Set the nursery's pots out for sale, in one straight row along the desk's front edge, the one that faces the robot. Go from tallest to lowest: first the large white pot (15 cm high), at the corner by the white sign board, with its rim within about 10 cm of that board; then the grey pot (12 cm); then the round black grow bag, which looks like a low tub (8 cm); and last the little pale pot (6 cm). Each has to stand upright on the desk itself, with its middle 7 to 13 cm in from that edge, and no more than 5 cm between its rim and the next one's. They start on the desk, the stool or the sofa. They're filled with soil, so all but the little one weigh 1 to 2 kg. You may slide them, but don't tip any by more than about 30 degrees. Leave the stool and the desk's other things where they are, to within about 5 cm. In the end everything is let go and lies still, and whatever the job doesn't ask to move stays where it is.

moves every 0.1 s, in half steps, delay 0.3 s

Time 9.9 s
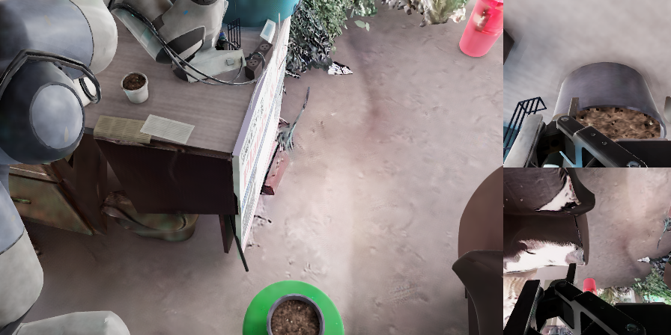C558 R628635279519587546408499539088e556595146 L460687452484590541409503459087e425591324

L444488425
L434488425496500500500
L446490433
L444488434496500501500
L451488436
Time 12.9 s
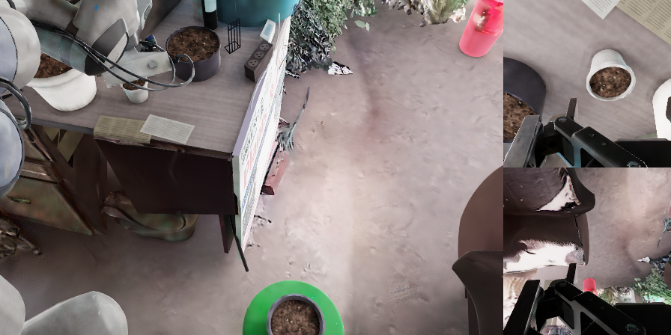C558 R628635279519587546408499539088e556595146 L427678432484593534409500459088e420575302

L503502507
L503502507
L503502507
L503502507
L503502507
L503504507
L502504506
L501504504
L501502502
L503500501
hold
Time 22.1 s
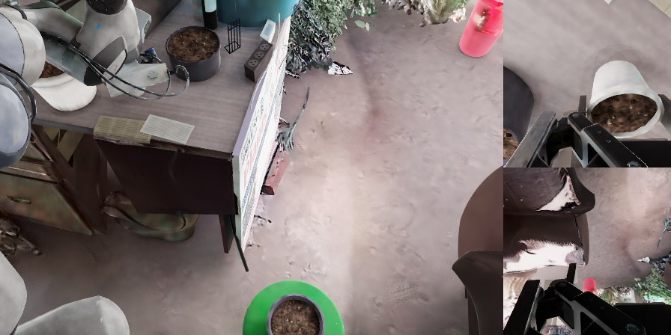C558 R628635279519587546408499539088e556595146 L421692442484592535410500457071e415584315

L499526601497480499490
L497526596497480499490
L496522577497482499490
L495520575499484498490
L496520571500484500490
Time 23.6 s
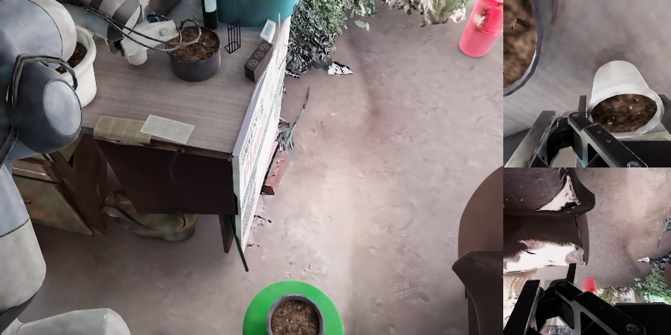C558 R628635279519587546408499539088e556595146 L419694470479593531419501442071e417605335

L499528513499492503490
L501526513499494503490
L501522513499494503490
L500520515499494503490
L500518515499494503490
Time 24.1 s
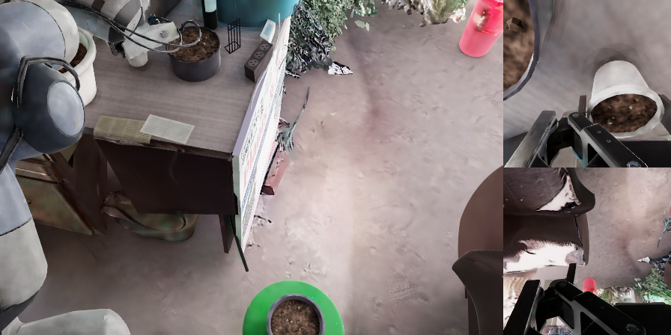C558 R628635279519587546408499539088e556595146 L419696470479593531419501441071e418606336

L499518513499494503490
L501516513
L500510511
L497502508
L495498504
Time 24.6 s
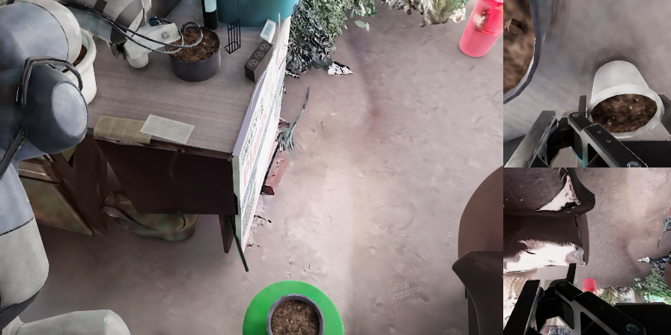C558 R628635279519587546408499539088e556595146 L419698471478593530420500440071e418608337

L494498500
L495498498
L497498497
L497498497
L497498497
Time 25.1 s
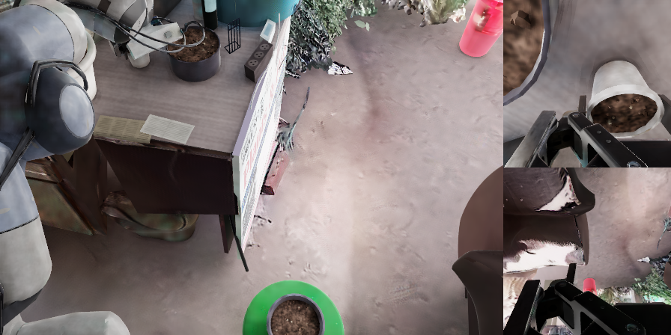C558 R628635279519587546408499539088e556595146 L419699472478593529421500439071e419610338

L497498497
hold
hold
hold
hold
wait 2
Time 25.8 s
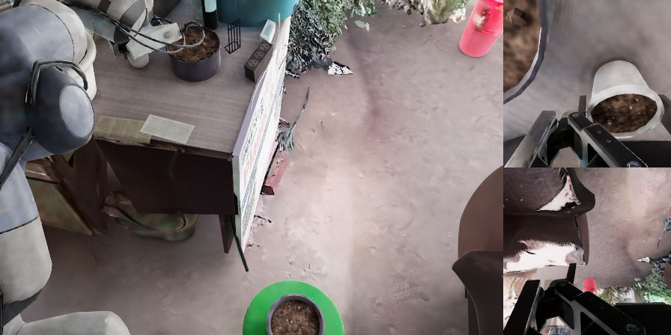C558 R628635279519587546408499539088e556595146 L419699472477593529421500439071e419610338

hold
hold
L503500497
L503500497
L503498497
L503500497
hold
L503502497
L501502497
L501502497500500500514
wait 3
L500500500502500499490
L499498503502500499490
L499498503502500499490
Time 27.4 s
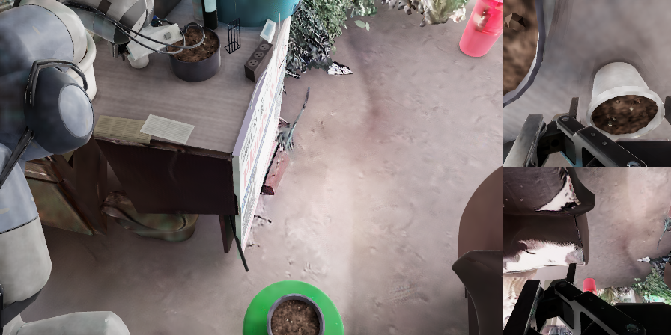C558 R628635279519587546408499539088e556595146 L419699472477593529421499439084e419610338

hold
hold
hold
hold
hold
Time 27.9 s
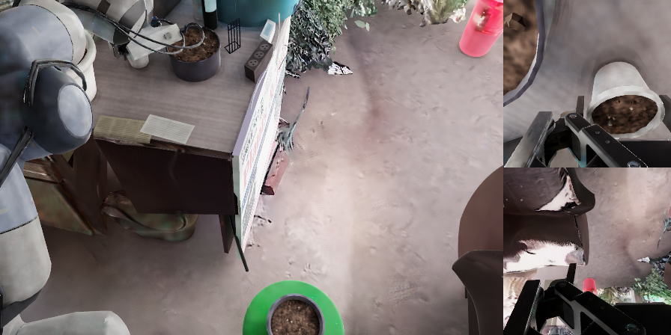C558 R628635279519587546408499539088e556595146 L419699472477593530421500439074e419609338

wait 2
L501492497500500500514
L502484495500500500514
L509460486500500500513
L515438477
L518414465494508500495
L518400452488514503495
L514396438478526504485
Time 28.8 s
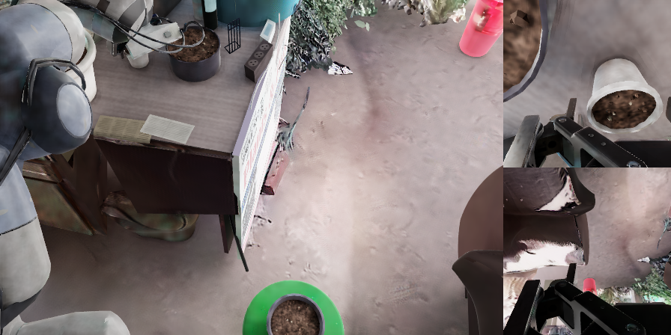C558 R628635279519587546408499539088e556595146 L420695472477592531420501439088e419606336

L509398432472536505489
L507406431467542504480
L505412431467544504490
L501422433467546504481
L499428434467546504490
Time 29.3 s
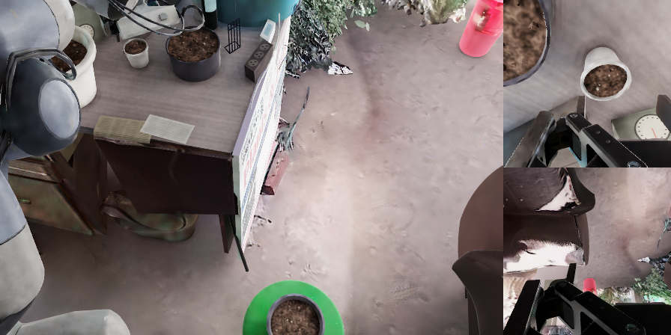C558 R628635279519587546408499539088e556595146 L421676464475593526413490451073e420597329

L494438431467548504483
L489446429467548504492
L479456426470548506492
L477466425473546507500
L484480439477534503500
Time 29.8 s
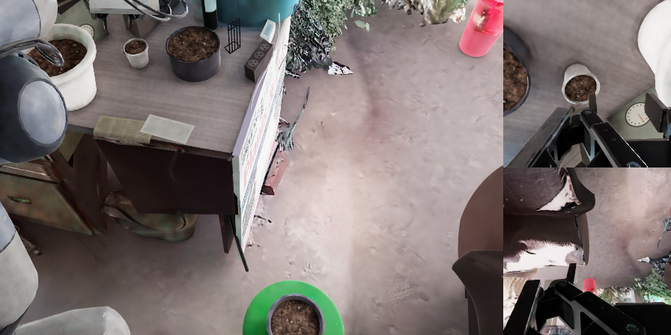C558 R628635279519587546408499539088e556595146 L418661453472595516405476479046e420590323

L486488443479530502500
L488494449483526500500
L490498454483524500500
L492498458487522499500
L495496465488520498500
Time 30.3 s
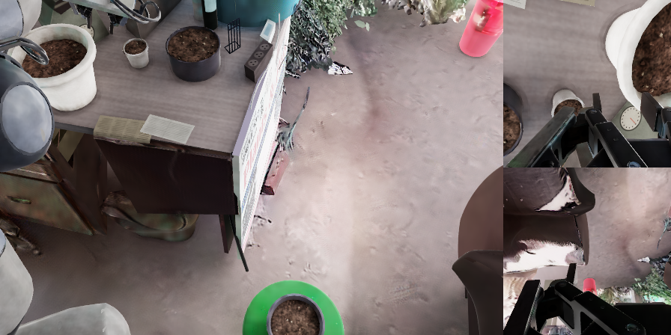C558 R628635279519587546408499539088e556595146 L412656443468594511406467502046e420585317

L500494474490516496500
L501494480491514495500
L502496482493512494500
L502498482491512495500
L501498480492514497500
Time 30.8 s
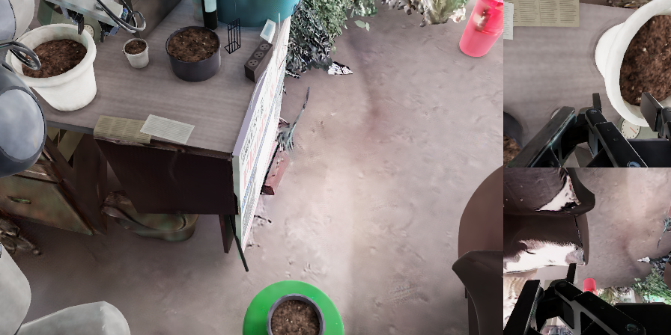C558 R628635279519587546408499539088e556595146 L409656438465593508407464511046e420582313

L502496484494512496500
L504496490496510495500
L507494495497508493500
L508494499497508493500
L509496501497508493500
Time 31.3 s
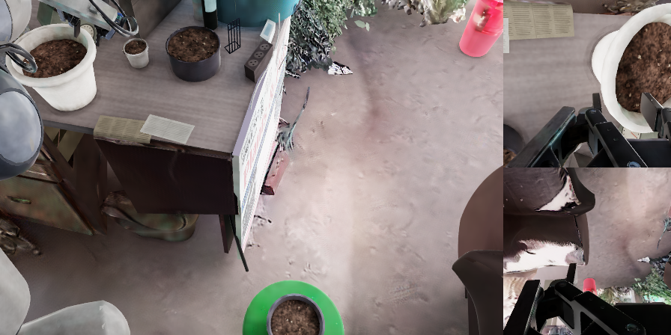C558 R628635279519587546408499539088e556595146 L407657435464593507408463516046e420581312

L512496502499508492500
L512496502499506492500
L509496501500504494500
L504498500
hold
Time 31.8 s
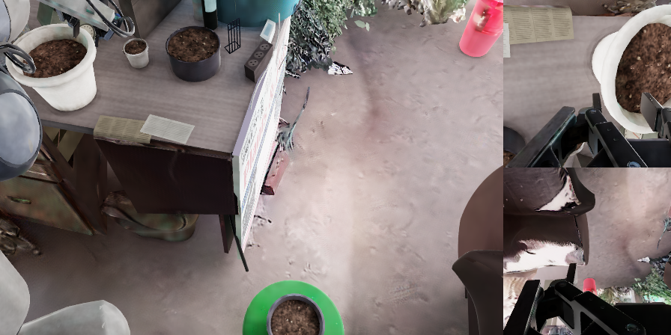C558 R628635279519587546408499539088e556595146 L407656435465594507408465519046e420580311

hold
hold
hold
hold
L493522503
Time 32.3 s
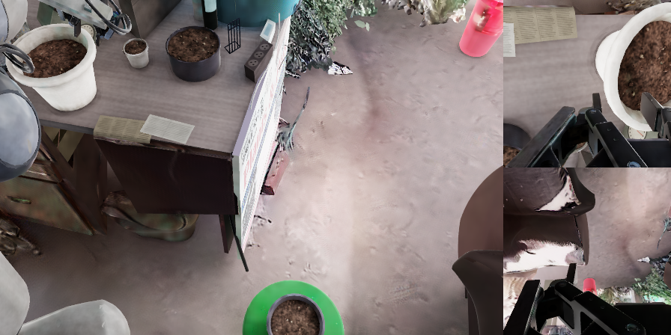C558 R628635279519587546408499539088e556595146 L408656435467594507408466520046e420580311

L486542503
L476566505
L470580506
L475568508
L477564511
L480556514
L483544516
L480542514
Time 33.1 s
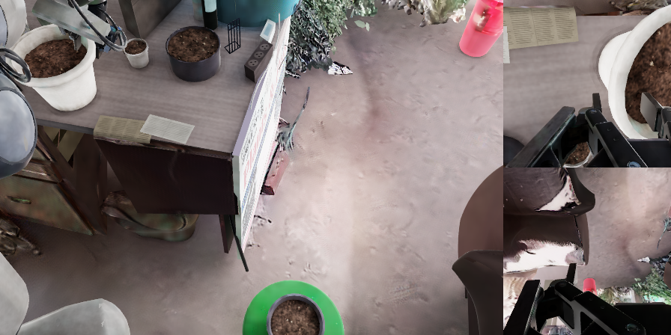C558 R628635279519587546408499539088e556595146 L405666434469595507407468520046e418581311

L480538514500498506500
L480534514500498506500
L483528516501498508500
L485522517503498507500
L487516516503498507485
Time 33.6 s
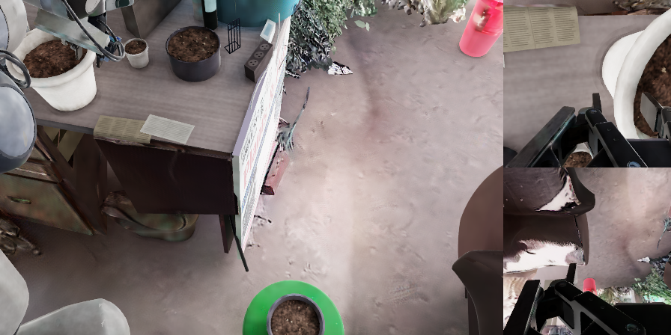C558 R628635279519587546408499539088e556595146 L403673434470595507407469520046e417582313

L489512515501498508485
L488510513501498508486
L492512512500498506500
L496512512500498506500
L496512512500498506500
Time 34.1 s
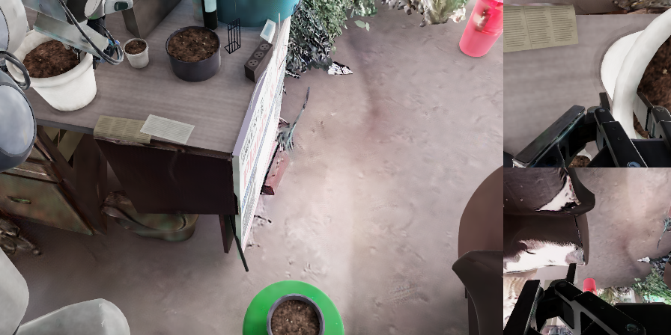C558 R628635279519587546408499539088e556595146 L402674434469595507407469520030e417582313

L498508512
L498502512
L499498509
L499498507
L499496503
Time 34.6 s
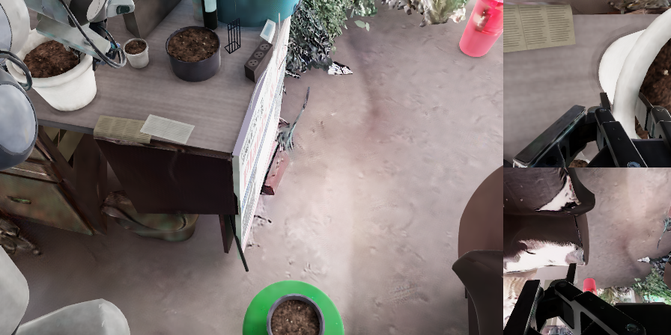C558 R628635279519587546408499539088e556595146 L401676435467594507408466520031e417583314

L498496501500498500485
L497496497500498500485
L497498497500500500486
L502500495499500498493
L502500495499500498493
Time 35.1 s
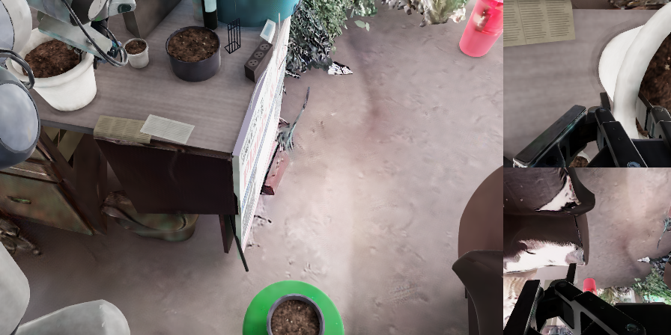C558 R628635279519587546408499539088e556595146 L401675437467594507408466519023e417584315

L502500495499500498493
L502500495
L502500495
L502500495
L502500495
L502500495499500498477
L502500495
L502500495
L502500495
L502500495
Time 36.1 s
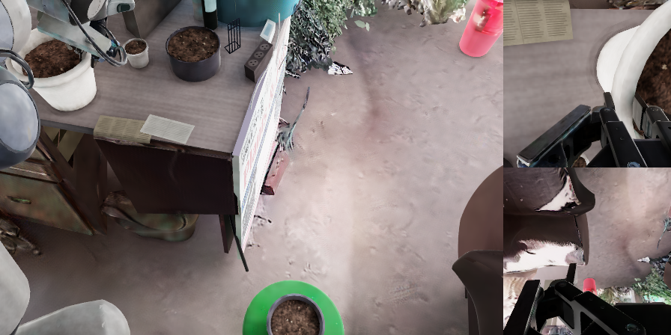C558 R628635279519587546408499539088e556595146 L401675437467594507408466519024e417584315

L502500495
L502500495
L502500495
L502500495
L500496496
L499492496
L496484495
L492476497
L492476497
L492476497
L492476497
L492476497
L492476497
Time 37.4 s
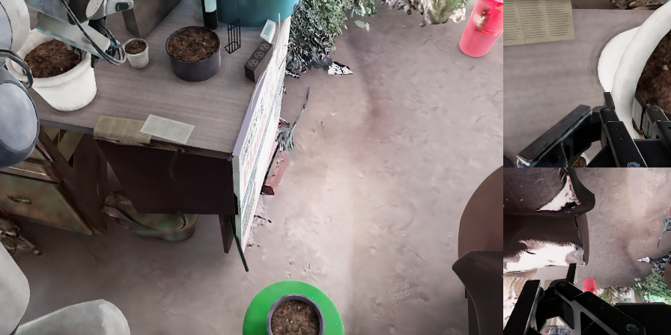C558 R628635279519587546408499539088e556595146 L401675437468595507407467519023e416584315

L491476499
L492476501
L493478503
L493478503
L495480504
